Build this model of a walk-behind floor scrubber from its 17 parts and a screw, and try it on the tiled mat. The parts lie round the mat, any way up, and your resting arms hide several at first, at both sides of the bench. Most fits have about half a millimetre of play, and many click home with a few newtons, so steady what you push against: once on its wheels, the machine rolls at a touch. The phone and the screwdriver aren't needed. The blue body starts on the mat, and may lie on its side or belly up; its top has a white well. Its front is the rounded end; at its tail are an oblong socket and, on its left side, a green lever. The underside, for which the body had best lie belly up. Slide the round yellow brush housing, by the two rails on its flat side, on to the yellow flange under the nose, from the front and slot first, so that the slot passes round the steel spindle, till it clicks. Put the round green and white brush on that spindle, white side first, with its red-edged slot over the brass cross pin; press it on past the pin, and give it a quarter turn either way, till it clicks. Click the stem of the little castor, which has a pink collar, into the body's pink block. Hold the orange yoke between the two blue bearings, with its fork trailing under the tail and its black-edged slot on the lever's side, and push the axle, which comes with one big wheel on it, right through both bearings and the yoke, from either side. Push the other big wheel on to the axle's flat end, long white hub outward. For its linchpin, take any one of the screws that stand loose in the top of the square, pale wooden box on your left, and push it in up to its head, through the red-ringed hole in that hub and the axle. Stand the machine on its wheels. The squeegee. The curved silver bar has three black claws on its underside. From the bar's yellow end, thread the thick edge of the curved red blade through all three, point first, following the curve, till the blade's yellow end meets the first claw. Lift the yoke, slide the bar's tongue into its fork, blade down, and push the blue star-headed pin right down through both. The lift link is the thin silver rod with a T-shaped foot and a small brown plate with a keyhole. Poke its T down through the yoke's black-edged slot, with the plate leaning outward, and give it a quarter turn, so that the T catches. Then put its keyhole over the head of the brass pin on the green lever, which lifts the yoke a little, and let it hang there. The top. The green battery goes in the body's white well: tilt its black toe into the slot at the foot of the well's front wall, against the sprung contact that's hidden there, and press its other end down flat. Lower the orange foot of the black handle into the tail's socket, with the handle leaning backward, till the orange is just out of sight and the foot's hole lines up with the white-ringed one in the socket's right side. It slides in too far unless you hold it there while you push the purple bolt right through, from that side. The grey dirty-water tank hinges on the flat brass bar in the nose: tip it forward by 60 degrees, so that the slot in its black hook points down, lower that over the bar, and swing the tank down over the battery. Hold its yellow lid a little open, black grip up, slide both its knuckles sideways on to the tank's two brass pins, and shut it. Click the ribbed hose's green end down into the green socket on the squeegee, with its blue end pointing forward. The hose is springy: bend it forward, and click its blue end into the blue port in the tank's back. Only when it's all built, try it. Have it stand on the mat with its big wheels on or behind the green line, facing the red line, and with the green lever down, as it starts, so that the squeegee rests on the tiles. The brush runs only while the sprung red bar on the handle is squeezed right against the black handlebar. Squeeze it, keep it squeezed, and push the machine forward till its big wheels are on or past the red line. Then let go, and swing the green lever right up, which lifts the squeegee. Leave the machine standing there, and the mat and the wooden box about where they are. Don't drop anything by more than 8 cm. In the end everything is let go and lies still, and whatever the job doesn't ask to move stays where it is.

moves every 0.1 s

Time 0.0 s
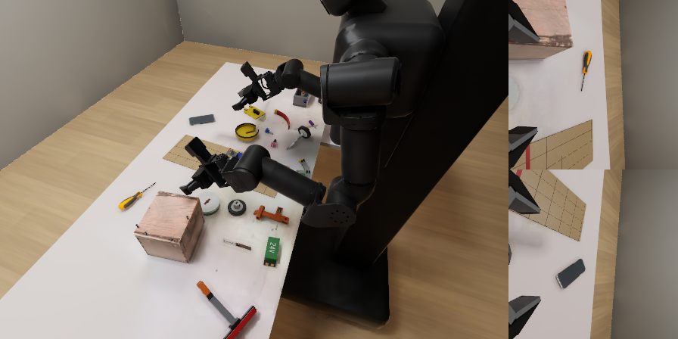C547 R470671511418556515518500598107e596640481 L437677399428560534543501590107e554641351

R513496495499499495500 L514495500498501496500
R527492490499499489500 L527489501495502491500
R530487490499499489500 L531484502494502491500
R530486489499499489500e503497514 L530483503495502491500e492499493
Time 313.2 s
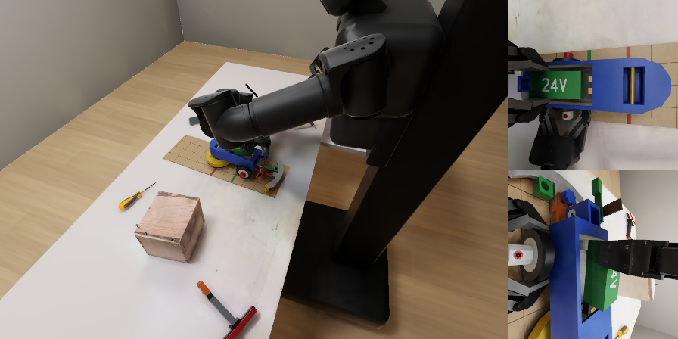C547 R495707452466548419409505541072e578629513 L491682445514599493542500591040e480596371

L501505500
L501505499
L501505499
L501505499
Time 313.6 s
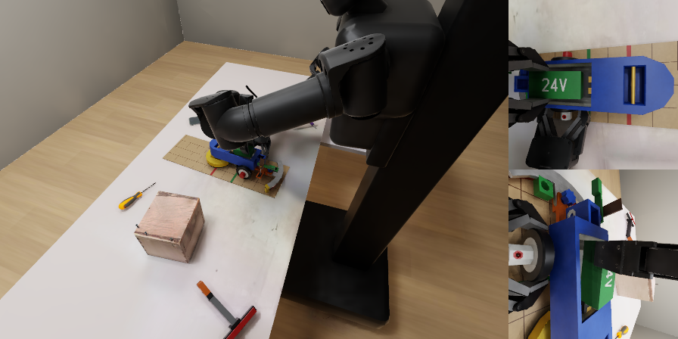C547 R495707452466548419409505541072e578629513 L491684445514599493542500591040e480596371

L501505499
L501505499
L501503499
hold
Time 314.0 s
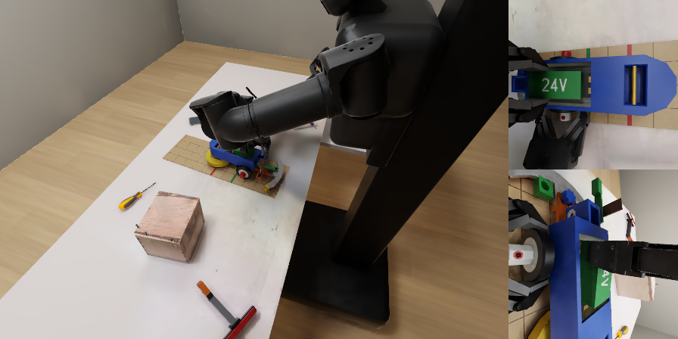C547 R495707452466548419409505541072e578629513 L491685445514599493543500590040e480597372

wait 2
L500504499
L500507500
L501506500
L501504500
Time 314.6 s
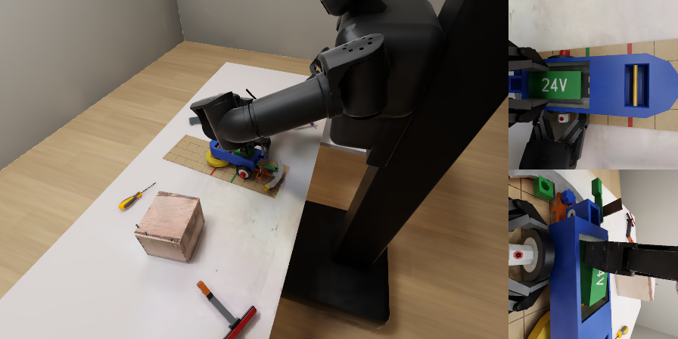C547 R495707452466548419409505541072e578629513 L491687445514599493543500590040e481598372

L500503500
L500503500
L501504500
L501503500
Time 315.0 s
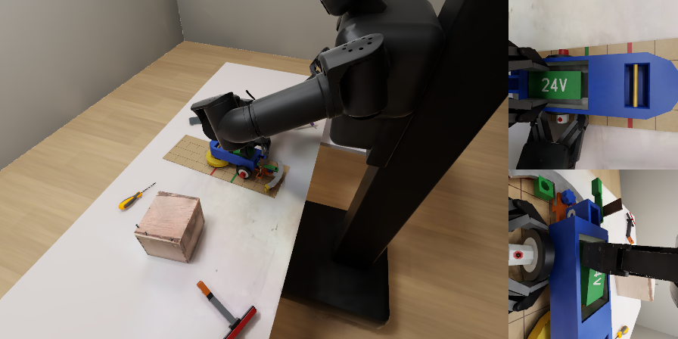C547 R495707452466548419409505541072e578629513 L491688445514599493543500590040e481598373

hold
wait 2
L500501500
L499501500
L497501501
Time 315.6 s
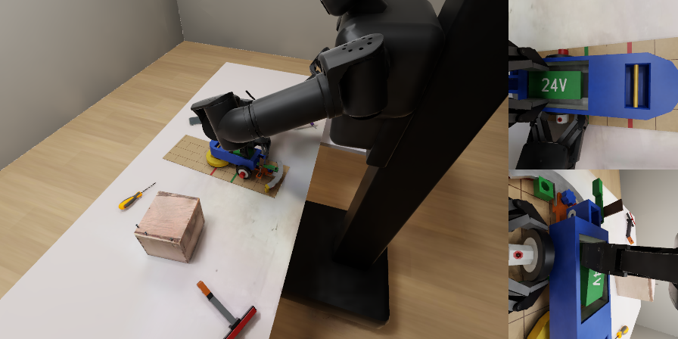C547 R495707452466548419409505541072e578629513 L491688445514599493543500590040e481598373

L496501502501500501490
L496500502
L497500502
L496500502
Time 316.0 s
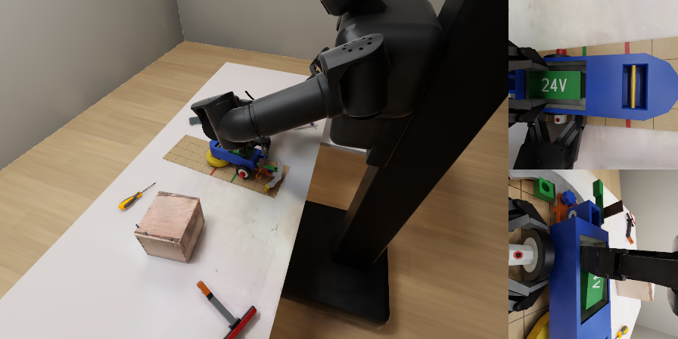C547 R495707452466548419409505541072e578629513 L490689445513599493544500590040e481598373

L495500503
L494499503
L493499503
L493499503
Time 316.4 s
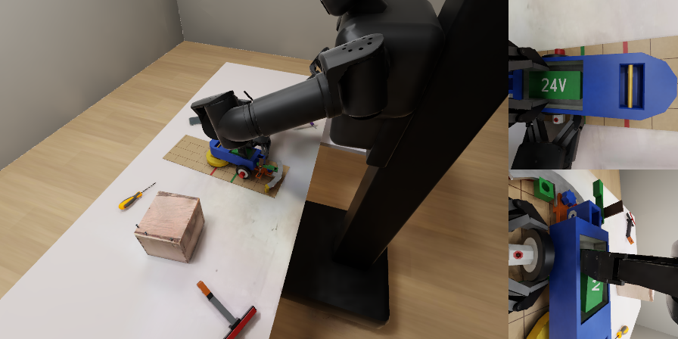C547 R495707452466548419409505541072e578629513 L489689446514599493544500590040e481598374

L493499503
L493499503
L492499504501499502490
L493499503
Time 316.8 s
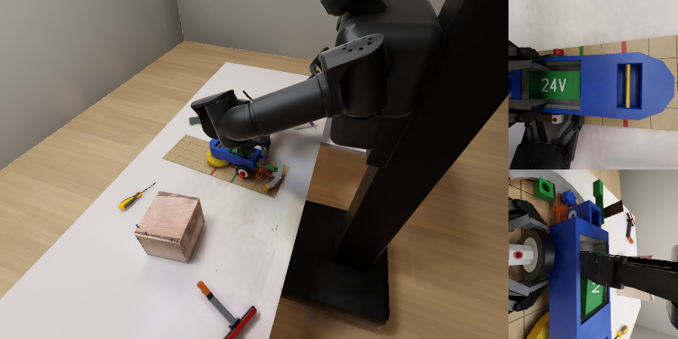C547 R494707452466548419409505541072e578629513 L488689446514599493544500590040e481598375

L493499503
L494499503
L494499503
L494499503
L494498503
L494498503
L494499503
L494499503
L494498503
L494498503
L494499503
L494499503
L494498503
L493498503
L494499503501499503490
L494500502502499504490
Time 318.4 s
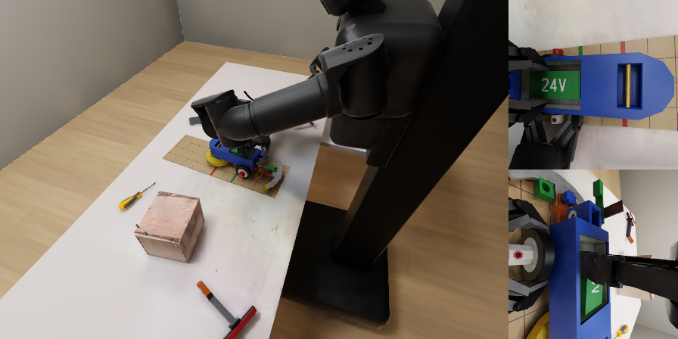C547 R494707452466548419409505541072e578629513 L488689446512599494544500590040e481598375

L495500502502499504490
L495500502502498504490
L495499502502498503490
L495498502
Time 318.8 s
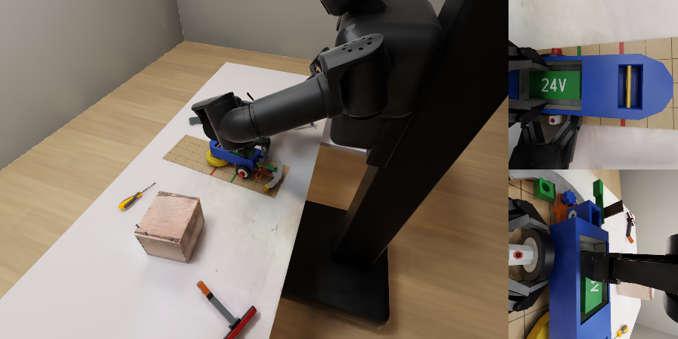C547 R494707452466548419409505541072e578629513 L488690446509599495544500590040e481598373

L495498502
L495498502
L495498502
L495498502
L495498502
L495498502
L495498502
L495498502
L495498502
L495498502
L495498502
L497498501
L500498500
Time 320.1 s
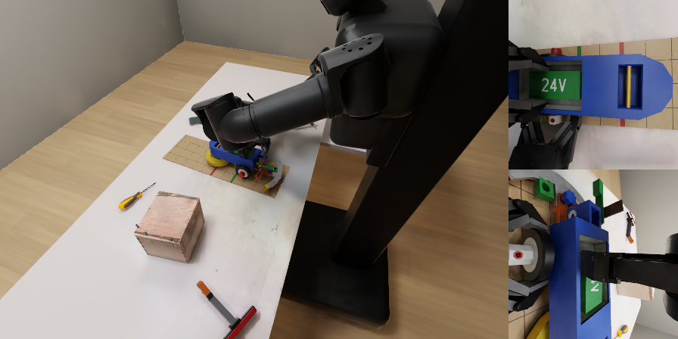C547 R494707452466548419409505541072e578629513 L488690446509600496543500590040e481599372

L502498499
L504499498
L503499498499500500514
L502499499
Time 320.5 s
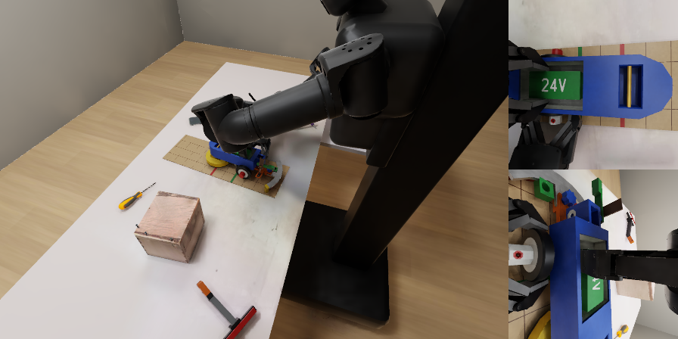C547 R494707452466548419409505541072e578629513 L489690446508600496542500591045e481599371

L502500500
L502500499500501499494
L502500498500501499491
L502500498499501499494
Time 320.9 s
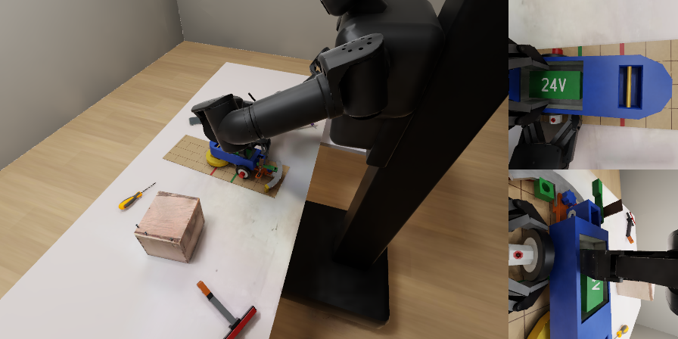C547 R494707452466548419409505541072e578629513 L489690446508600496543500590045e481599372

L502500499
L502500499
L502500498
L502500498
L502496498
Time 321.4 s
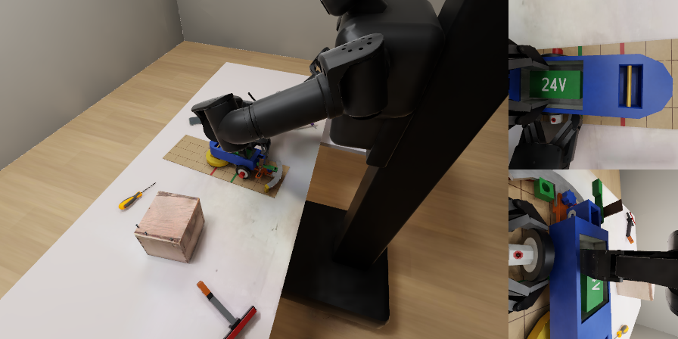C547 R494707452466548419409505541072e578629513 L489689446508600496543500590044e481598372

L502492499
L501489500
L500489500
L499494500501499500460
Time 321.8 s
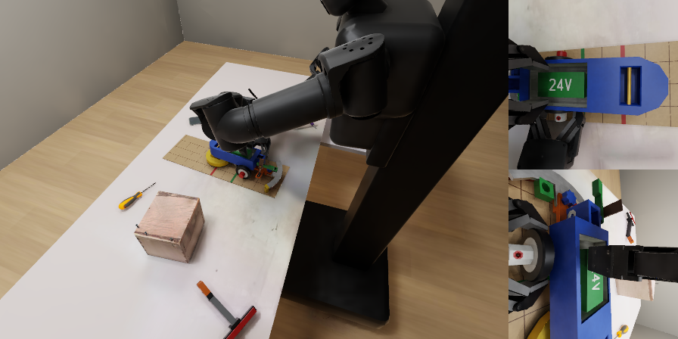C547 R494707452466548419409505541072e578629513 L489686446508600496543500590037e480597371

L500498500501500500460
L501500500500500500470
L501500500500500500489
hold
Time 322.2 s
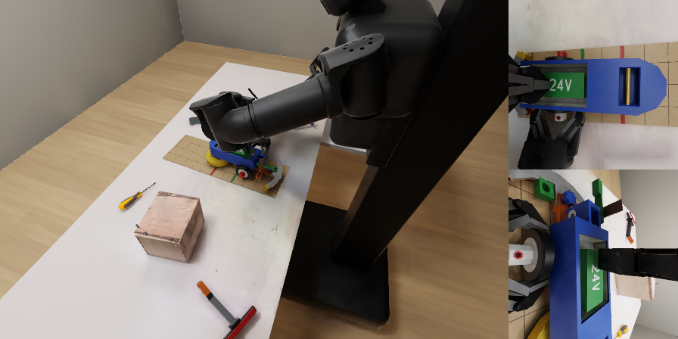C547 R494707452466548419409505541072e578629513 L489685446508600496543500590000e480597370

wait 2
L500502500
L500505500
L501507500
L502507499
L502507499
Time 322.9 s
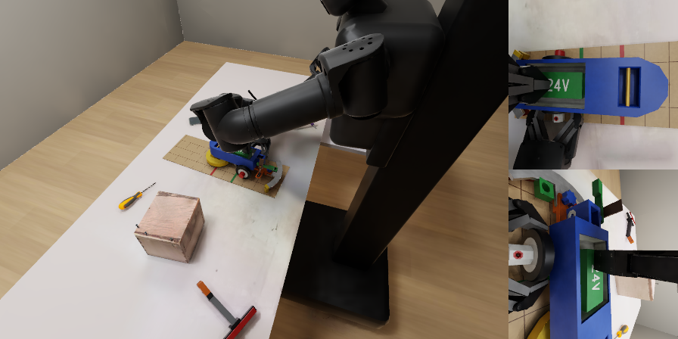C547 R494707452466548419409505541072e578629513 L489687446508600496543500590000e481598371

L501507499
L502507499
L502507499
L502505499
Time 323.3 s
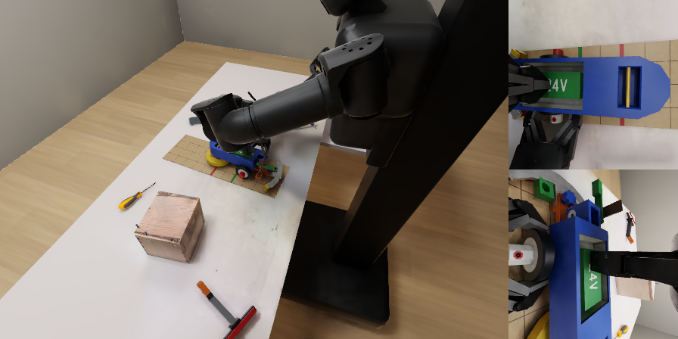C547 R494707452466548419409505541072e578629513 L489689446508600497543500590000e481598371

L502505499
L502499499
L502493499
L502482499499500500540
L500473500500500500540
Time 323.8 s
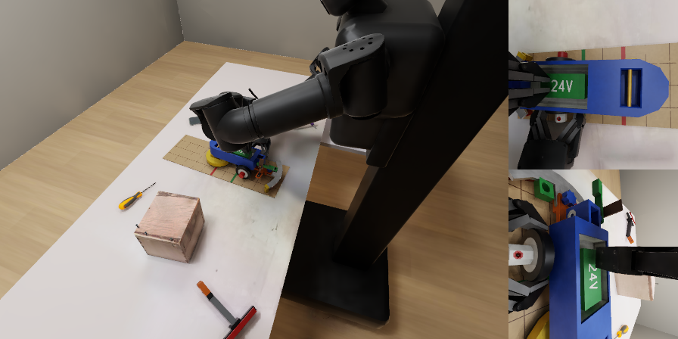C547 R494707452466548419409505541072e578629513 L489684445508600495543500590019e480597370

L499470501501500500540
L499470501500500500521
L500482502500500500509
L499494502
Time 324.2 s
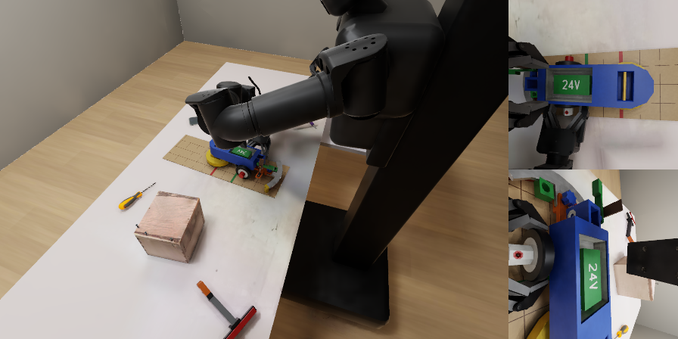C547 R494707452466548419409505541072e578629513 L489675446508600496543500590049e479593368

hold
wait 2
R500500500
R500500500500500500520
R500500500500500500520
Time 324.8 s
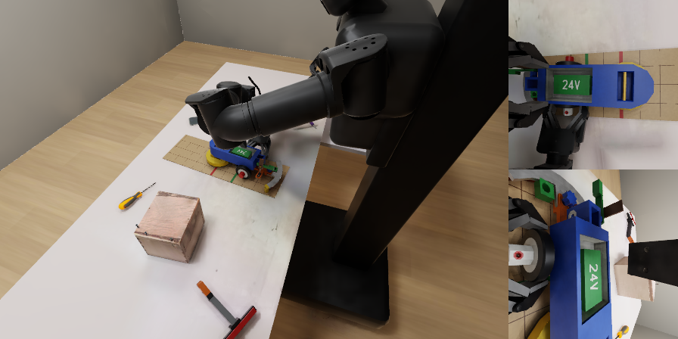C547 R495708452467549419409506541080e578629513 L489675446508600496543500590050e479593368

R500500500500500500517
R495496502500501501505
R494495502
R495495502
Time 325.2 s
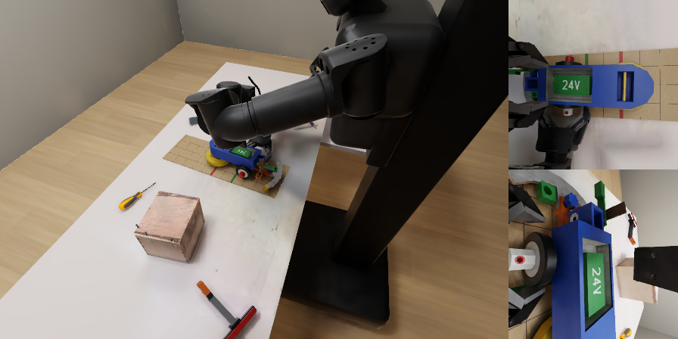C547 R496708451467549419409506541091e578628514 L489675446508600496543500590050e479593368

R495496502
R498492509
R501487516
R503485522
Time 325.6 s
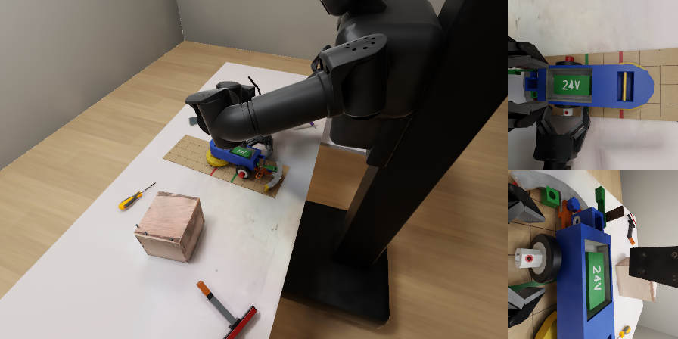C547 R497706455467550420409506541091e580627516 L489675446509600496543500590050e479593368

R504484522
R504483522
R504483522
R509488526506500499515
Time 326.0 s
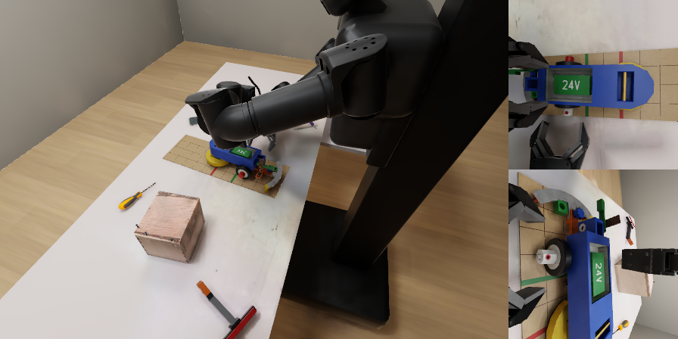C547 R501702464468551421409506541093e585621523 L489675446509600496543500590050e479593368

R513494531512499497515
R514494532515499496511
R514494531515499495500
R515493530514499496500
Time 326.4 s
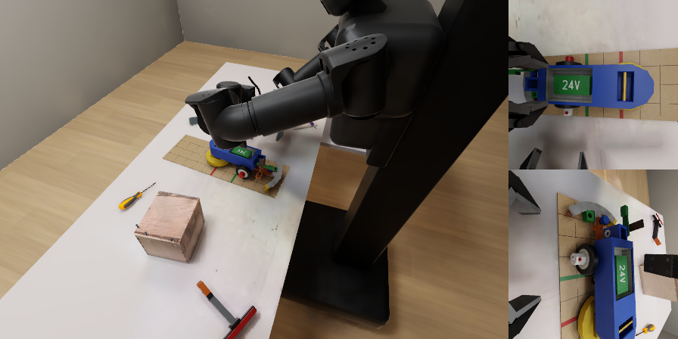C547 R509702478474570433409505541106e590611532 L489675446509600496543500590050e479593368

R514494530514499496500
R514494530515499496500
R513493530515499496500
R514494530514499496500
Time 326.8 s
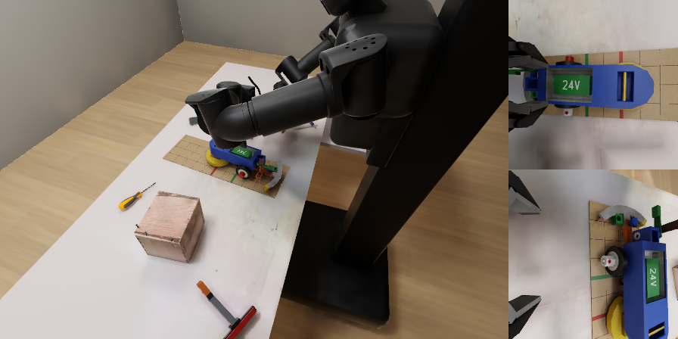C547 R516701491481585451409504541106e593602538 L489675446509600496543500590050e479593368

R514494530514498496500
R514494530515499495500
R513494529515499495500
R513494528514498496500
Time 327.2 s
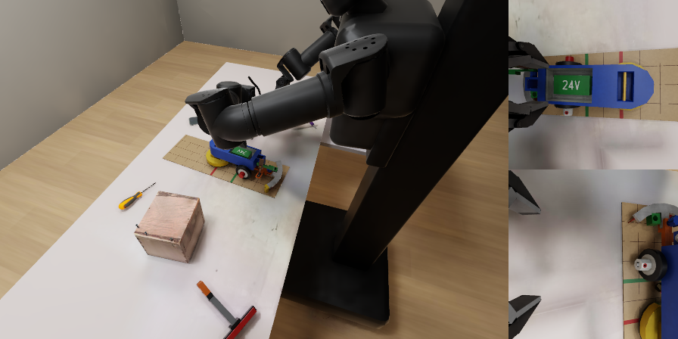C547 R524701504490595471409503540106e594596541 L489675446509600496543500590050e479593368

R514495529514499496500
R514495530514499495500e505494502
R514495529514499495500
R515496528514499496500
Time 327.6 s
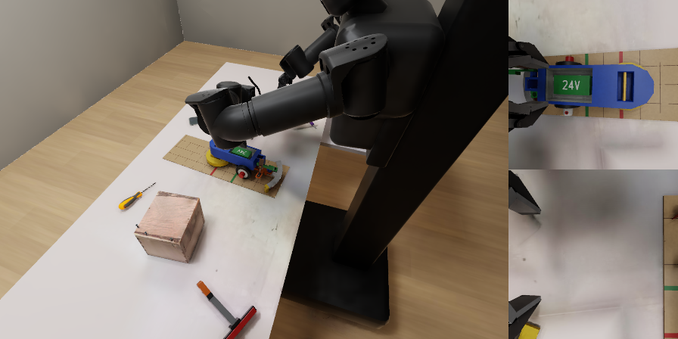C547 R531700518498600493408501540106e595593542 L489675446509600496543500590050e479593368

R516496528514499495500
R515496528514499495500
R514496529515499495500
R515497529515499495500
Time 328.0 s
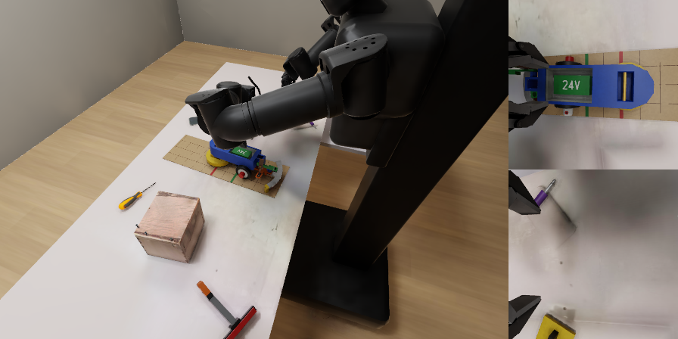C547 R540699532507598516408500539106e596593542 L489675446509600496543500590050e479593368

R514497527514499495500
R515498527513499494500
R515498529514499495500
R515498529514499495500
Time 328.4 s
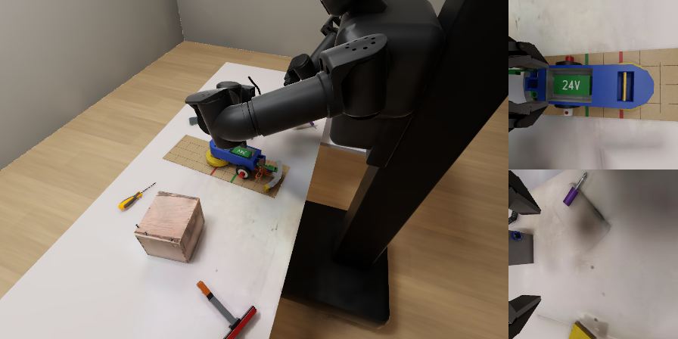C547 R547698544515592537407500538106e595594541 L489675446509600496543500590050e479593368

R516499528514499494500
R515498530515499495500
R516499530514499495500
R515499527513499495500
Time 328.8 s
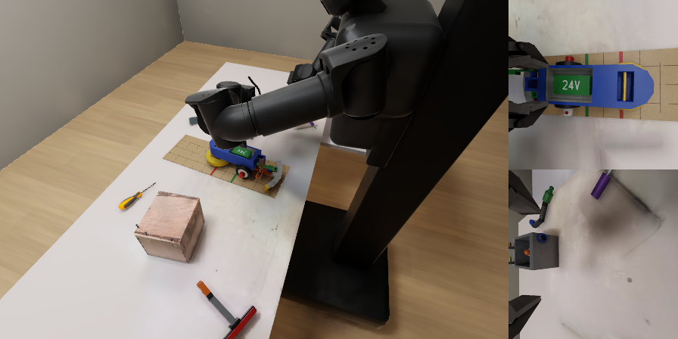C547 R555697557522580556407499536106e594597540 L489675446509600496543500590050e479593368

R511499523511499495500
R508499518508500496500
R503499511505500499500
R502499508504499499500
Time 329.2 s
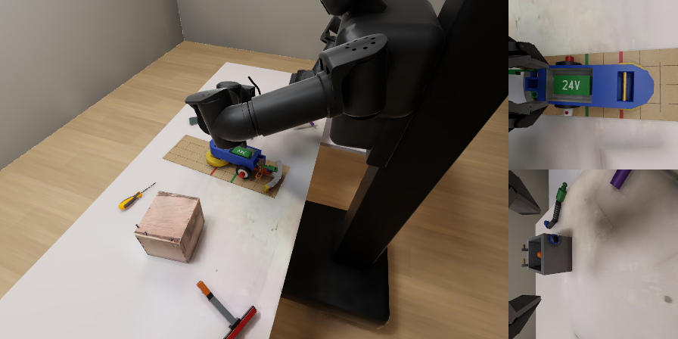C547 R559697563525572565407500536106e593599539 L489675446509600496543500590050e479593368

R502499509504499499500
R502499510504500499500e503506496
R501499508504500499500e504506496
R503500506503500499500
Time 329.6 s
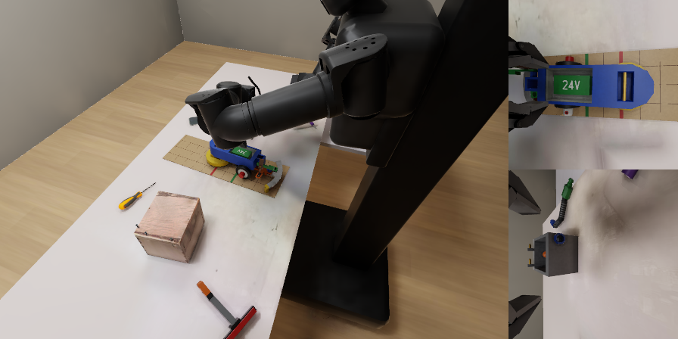C547 R560696567526567569406500535106e594601538 L489675446509600496543500590050e479593368

R502500505503500499500
R501500506503500499500
R501500506503500499500
R499499504
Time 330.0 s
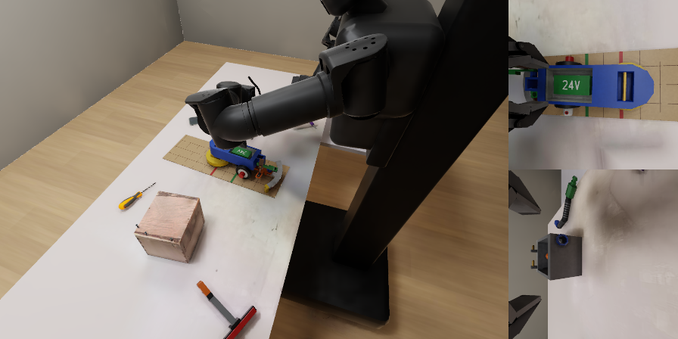C547 R562696569528564572407500536106e594602538 L489675446509600496543500590050e479593368

R497500501
R496499500
R497499500
R497499500
R497499500
R497499500
R497499500
R497499501
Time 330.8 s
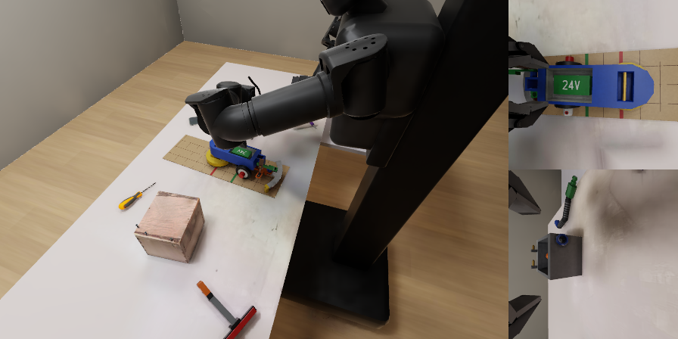C547 R562696569528564572407500536106e593602538 L489675446509600496543500590050e479593368

R498500501
hold
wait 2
R504509511
R507519521
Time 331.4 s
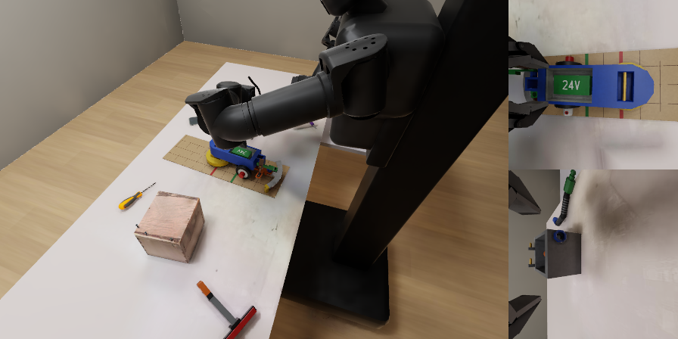C547 R562699573527564572406500535106e593603538 L489675446509600496543500590050e479593368

R509518520
R507515516
R506513514
R506511512
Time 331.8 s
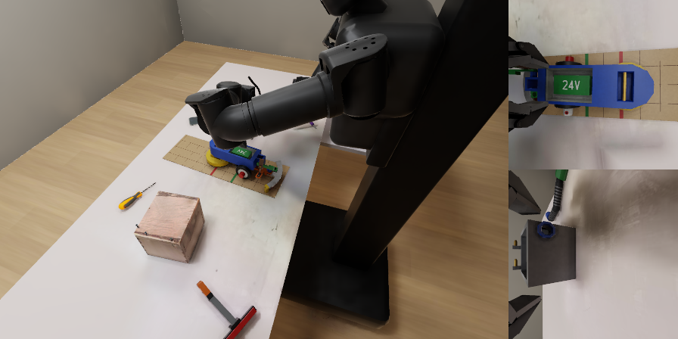C547 R565705580527564572406500535106e594605536 L489675446509600496543500590050e479593368

R504506506
R502502501
R500502499500500500460
R500502499500500500460
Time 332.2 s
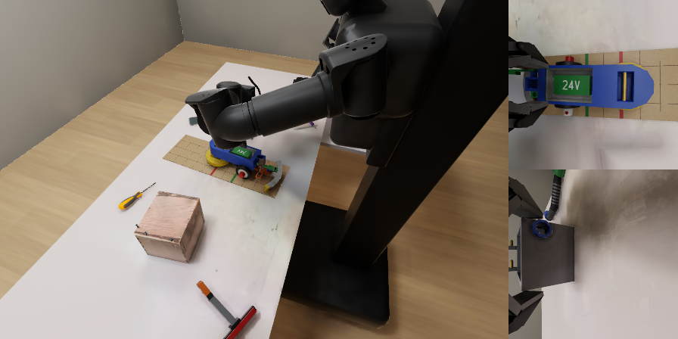C547 R565706581527563572407500536089e594606536 L489675446509600496543500590050e479593368

R500501499500500500460
R500500499500500500460
R500500499499500500460
R500500499499500500460
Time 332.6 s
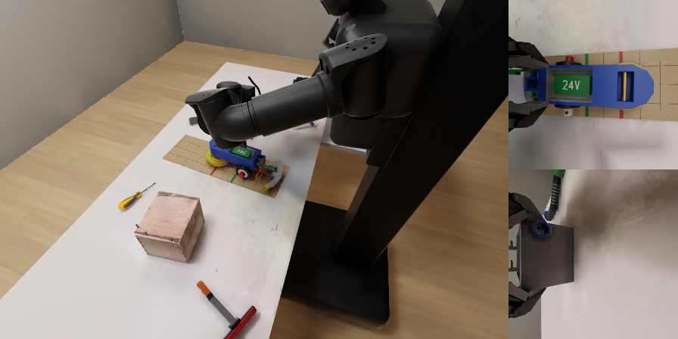C547 R565706581527564572407500536080e594605536 L489675446509600496543500590050e479593368

R500494500
R500488500
R500474501
R499462502
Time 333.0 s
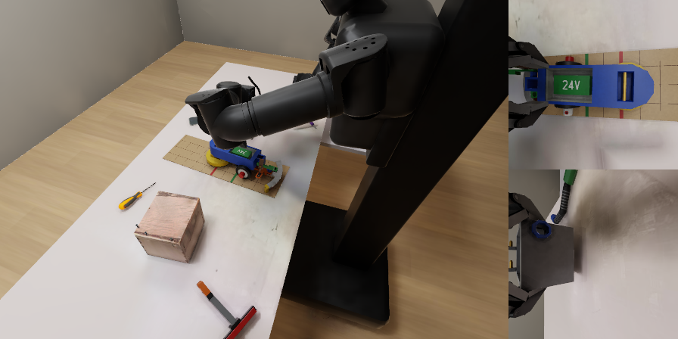C547 R566699580528564571407501536080e595601538 L489675446509600496543500590050e479593368

R499475503
R498492502
hold
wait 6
R492495490498496499490 L496501495507502496500
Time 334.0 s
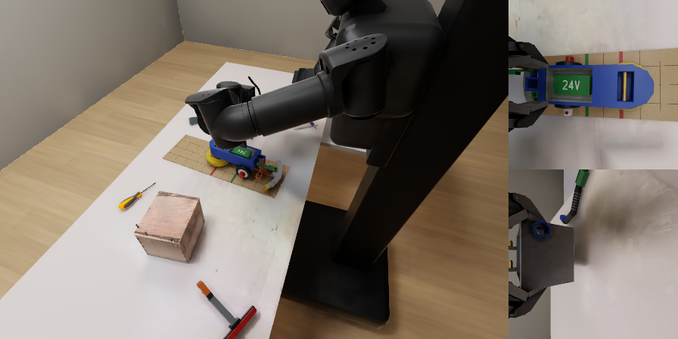C547 R565695580527564572406501535080e596596540 L489675446510599498544497590050e479593367

R483490479495493498490 L491502490514503492500
R479489475493492498490 L486502485514502491500
R479489476493492498490 L488502486514503490500
R479489476493493497490 L488502488515503490500
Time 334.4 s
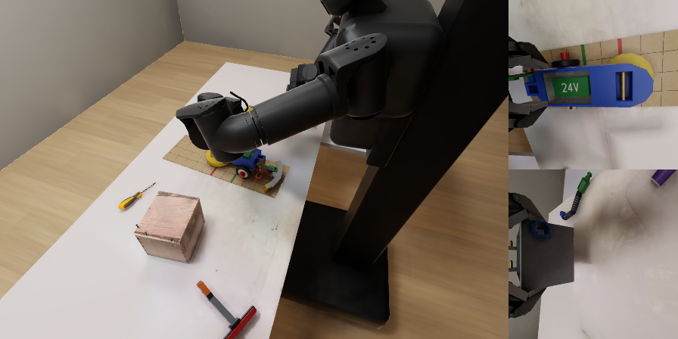C547 R557691569522570568403507524080e596593542 L485676441525595519546471584050e479592356

R479488476494493497490 L487503487515502490500
R478488476494492498490 L487503486514502490500
R479489476493492498490 L487503486514502490500
R479488476493492498490 L487503487514503490500
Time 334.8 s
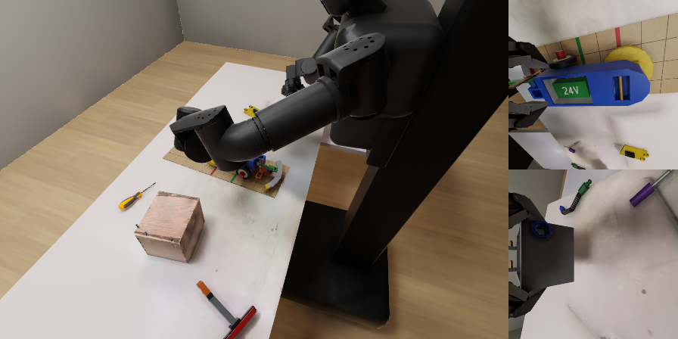C547 R548686558517576563402513511080e595590543 L481676436540583538544446572050e480593351

R478487476494492498490 L487503487514503491500
R478487476494492498490 L487503488514502490500e504511502
R477488476493492498490 L489502488515502490500e503511506
R477488476493493498490 L489502489515502490500
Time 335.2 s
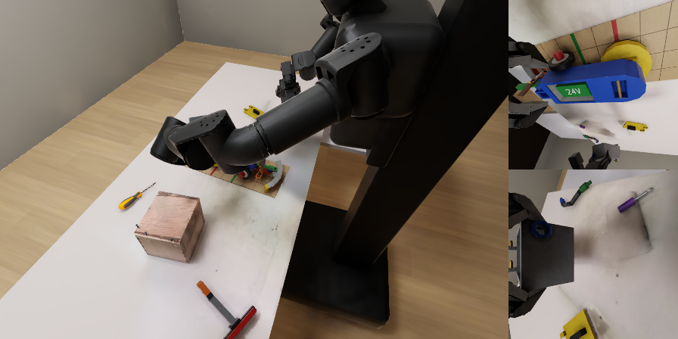C547 R540682548514581557402518499080e594589544 L475676430553566553537425555050e481596352

R478487476493493498490 L489502489514503490500
R477488473493492498490 L494503494507502494500
R476488474493492498490 L498504498
R476489473493492498490
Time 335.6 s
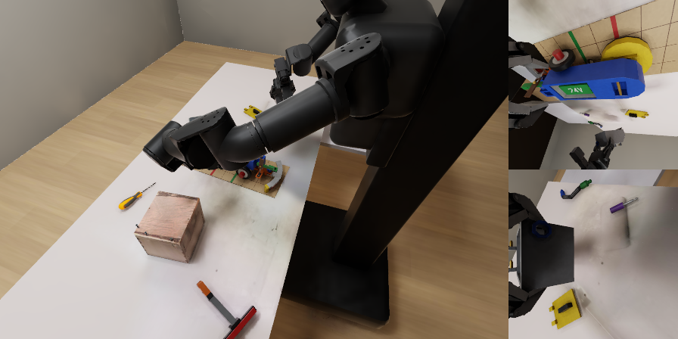C547 R531677538512586550403521486080e590589544 L473677428559557557533418548050e481597355

R476488474493492499490
R477488473493492499490
R477487474493493498490
R477488474493493498490
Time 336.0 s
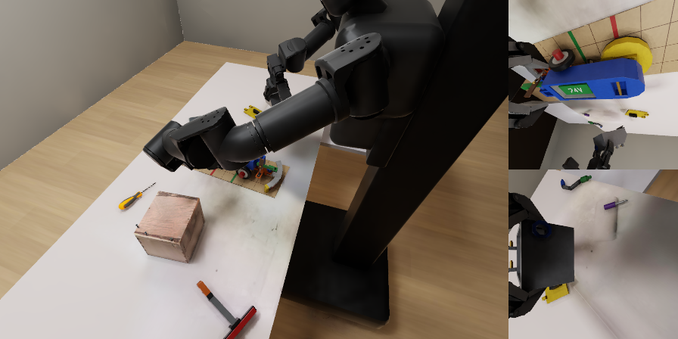C547 R523673527510590542406523473080e585591544 L473677428559557557533418547050e481597355

R476488475493492498490
R477488474493492498490
R476488475494492499490
R477488475493492498490
